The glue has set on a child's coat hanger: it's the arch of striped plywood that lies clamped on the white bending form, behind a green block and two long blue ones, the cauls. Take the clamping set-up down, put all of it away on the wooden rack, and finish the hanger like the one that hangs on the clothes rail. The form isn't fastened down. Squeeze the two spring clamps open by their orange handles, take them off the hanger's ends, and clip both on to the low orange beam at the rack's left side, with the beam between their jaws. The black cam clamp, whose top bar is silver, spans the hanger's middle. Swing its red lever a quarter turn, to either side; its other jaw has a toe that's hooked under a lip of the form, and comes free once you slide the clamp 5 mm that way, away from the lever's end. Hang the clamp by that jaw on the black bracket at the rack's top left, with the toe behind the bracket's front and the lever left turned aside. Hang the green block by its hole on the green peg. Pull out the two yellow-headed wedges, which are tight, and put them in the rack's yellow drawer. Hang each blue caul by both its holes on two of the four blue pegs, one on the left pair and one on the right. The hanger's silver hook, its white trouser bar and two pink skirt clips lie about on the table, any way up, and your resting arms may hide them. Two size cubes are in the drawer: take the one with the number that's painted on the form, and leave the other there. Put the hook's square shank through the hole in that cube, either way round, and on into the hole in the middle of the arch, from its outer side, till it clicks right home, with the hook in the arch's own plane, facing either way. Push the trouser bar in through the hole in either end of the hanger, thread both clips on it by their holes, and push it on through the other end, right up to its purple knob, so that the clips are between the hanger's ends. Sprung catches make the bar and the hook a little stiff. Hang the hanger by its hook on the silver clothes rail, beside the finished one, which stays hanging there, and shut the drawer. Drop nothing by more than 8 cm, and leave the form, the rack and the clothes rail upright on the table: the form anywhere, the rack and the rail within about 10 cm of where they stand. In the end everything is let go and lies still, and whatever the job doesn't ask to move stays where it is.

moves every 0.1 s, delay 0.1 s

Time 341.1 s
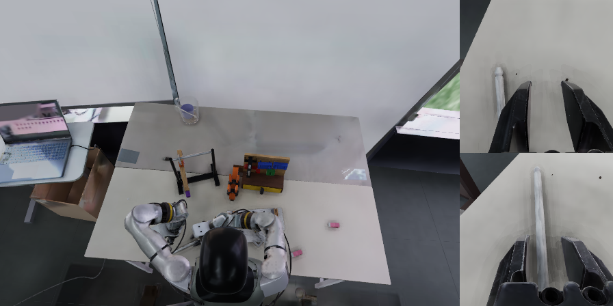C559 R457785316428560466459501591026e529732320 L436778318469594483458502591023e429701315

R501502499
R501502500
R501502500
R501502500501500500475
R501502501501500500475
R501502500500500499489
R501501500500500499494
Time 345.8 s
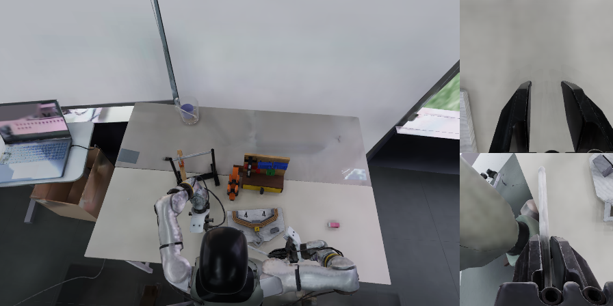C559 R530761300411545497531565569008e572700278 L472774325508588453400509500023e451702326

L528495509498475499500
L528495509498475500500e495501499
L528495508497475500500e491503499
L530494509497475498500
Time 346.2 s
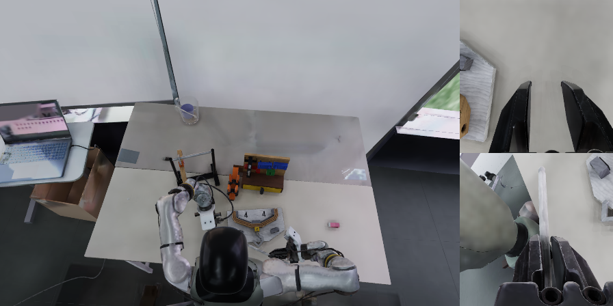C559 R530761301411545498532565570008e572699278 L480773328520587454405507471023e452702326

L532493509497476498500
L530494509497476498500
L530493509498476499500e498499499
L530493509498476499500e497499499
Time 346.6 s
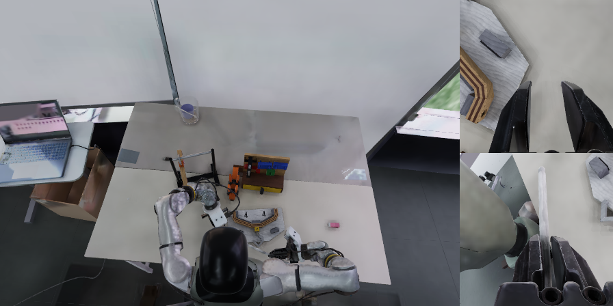C559 R530761301411545499532565569008e572699278 L489772330533585459416506446023e451702326

L531493509497476498500
L530493509497476498500
L531493509497476498500
L529492508498477498500
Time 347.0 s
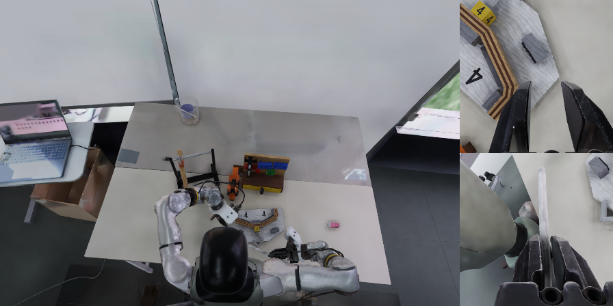C559 R530761301411545499532565569008e572699278 L498771332543584467435503424023e451702326

L521494506499484498500
L518494506499486498500
L518494506499487498500
L518493506499488498500
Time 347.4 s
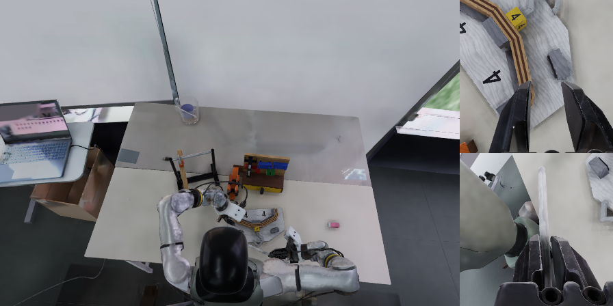C559 R530761301411545499532565569008e572699278 L504771333549583474450502413023e453701326

L515493505499490498500
L513496505499492498500
L512498504500493498500
L511500505500493498500
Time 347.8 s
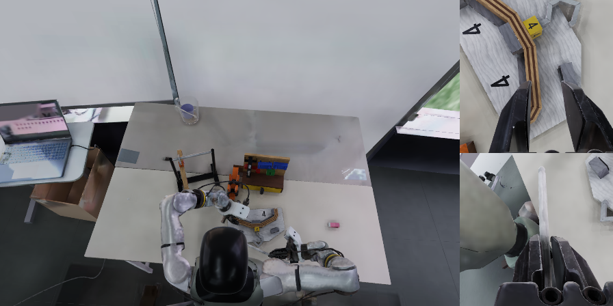C559 R530761301411545499532565569008e572699278 L507771334551583477459500409023e455701326

L510501505500493499500
L509500503500495499500
L507498504501497498500
L505496503e497503500
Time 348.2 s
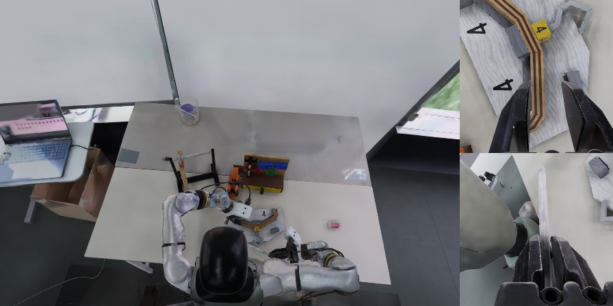C559 R530761301411545499532565569008e572699278 L509773334552583480465500406023e456702326

L505496502
L504495503
L503495503
L502496503
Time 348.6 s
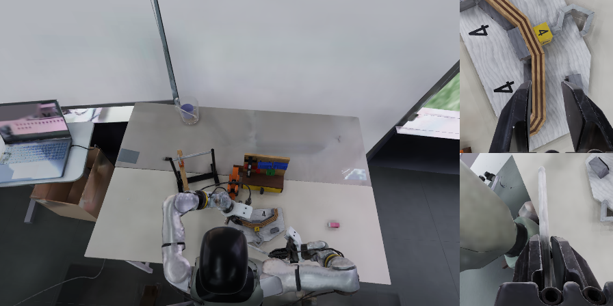C559 R530761301411545499532565569008e572699278 L510772334553582480465500406023e456702326

L502497502
L501498502
hold
hold
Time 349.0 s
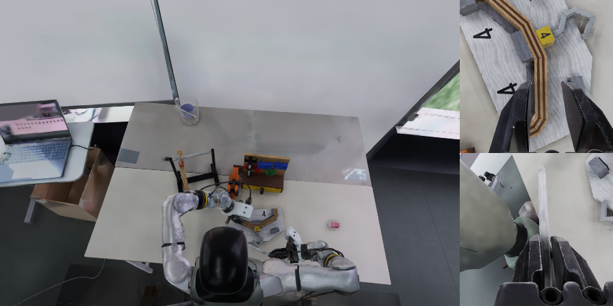C559 R530761301411545499532565569008e572699278 L510771335554582481465501406023e456702326

hold
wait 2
L501508502
L502514503501499500500
L503513503
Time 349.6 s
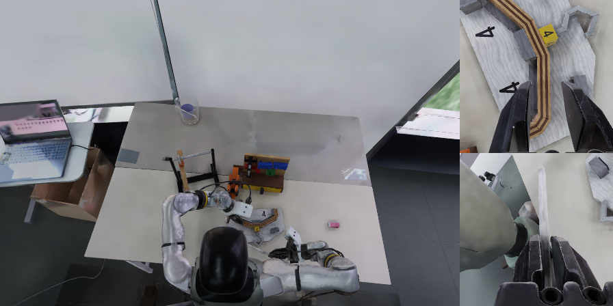C559 R530761301411545499532565569008e572699278 L510773336554582482466501406023e456703327

L502512501
L500513500
L500513499
L500509498
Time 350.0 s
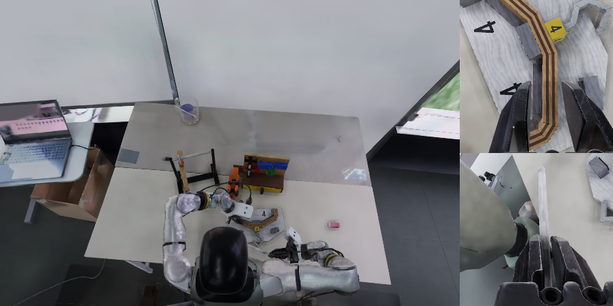C559 R530761301411545499532565569008e572699278 L511777337554582483467502406023e457707327

L500508498
L499510498
L499511498
L500511498
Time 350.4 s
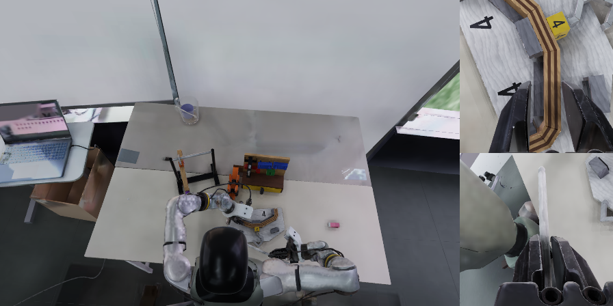C559 R530761301411545499532565569008e572699278 L511779337554582483467502406023e458709327

L500508497
L500505497
L499503497
L499503497
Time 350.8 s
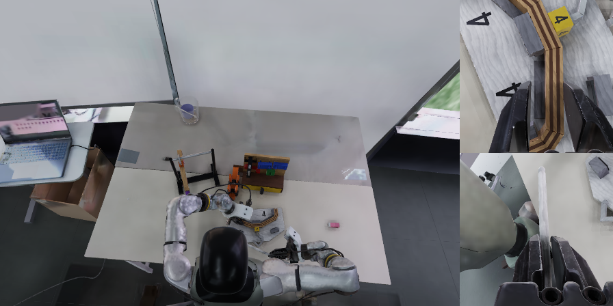C559 R530761301411545499532565569008e572699278 L511781337554582483467502406023e458710327

L499503497
L500502498
L500502498
hold
hold
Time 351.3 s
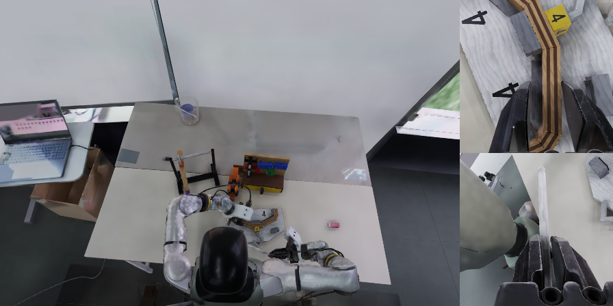C559 R530761301411545499532565569008e572699278 L511781336554582482466502406023e458710327

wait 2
L500500500500500500476
L500500500500500500476
L500500500501500500487
L500500500501500500487
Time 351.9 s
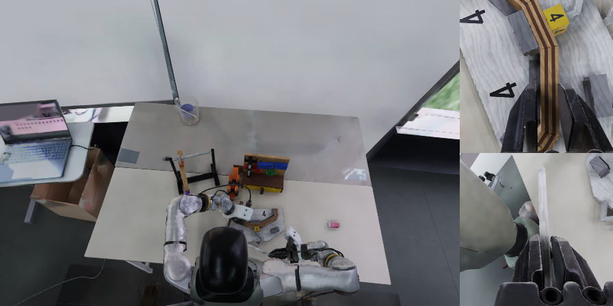C559 R530761301411545499532565569008e572699278 L511781336554582482466502406014e458710327

L500500500500500500487
hold
hold
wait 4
L500493500
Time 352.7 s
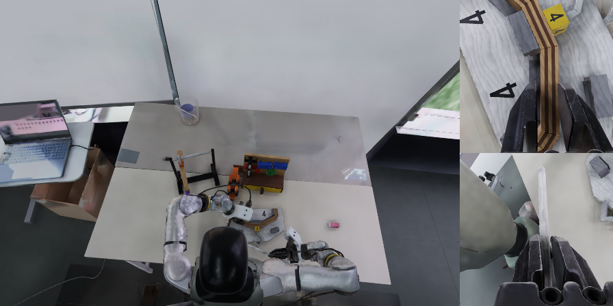C559 R530761301411545499532565569008e572699278 L511781336554582482466502406014e458710327

L500485500
L500480499
L501478500
L501477499
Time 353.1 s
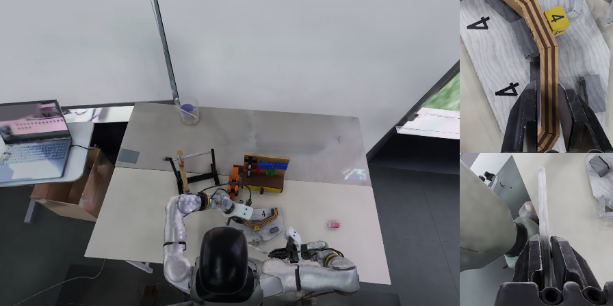C559 R530761301411545499532565569008e572699278 L510777336553583483466502406014e457706327

L501477499
L486484496502504498490
L472491494505508498490
L466496492507511498490
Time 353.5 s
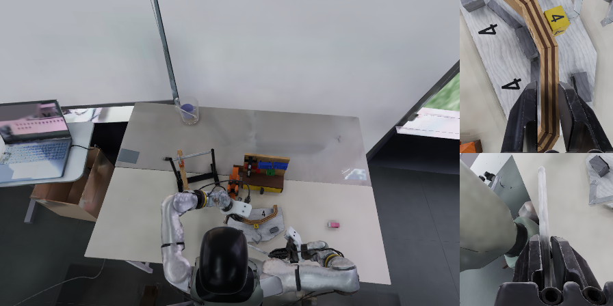C559 R530761301411545499532565569008e572699278 L505771337554583484464505407014e452701326

L465499490507513499490
L464500490507513498490e468499489
L464500490507513498490e468501487
L463501489507514499490
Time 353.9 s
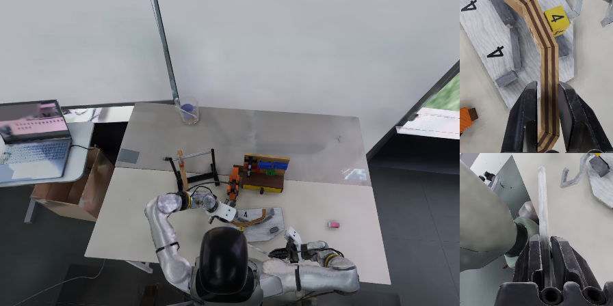C559 R530761301411545499532565569008e572699278 L491771335553583484453513413014e441700322

L465499489508515498490
L463501489507513499490
L462501488506513499490
L462501488506513499490
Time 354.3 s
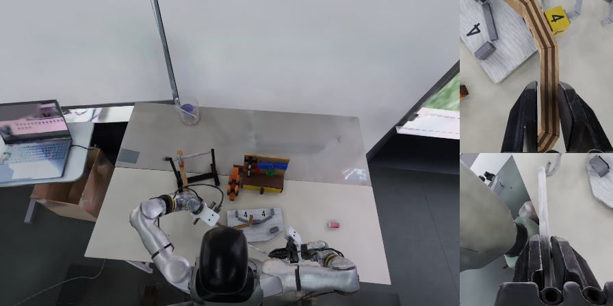C559 R530761301411545499532565569008e572699278 L479770333552584485441522422014e431700316

L462501489506513499490e476508480
L462501490506513499490e478509480
L462500492507513498490
L465497494508514498490
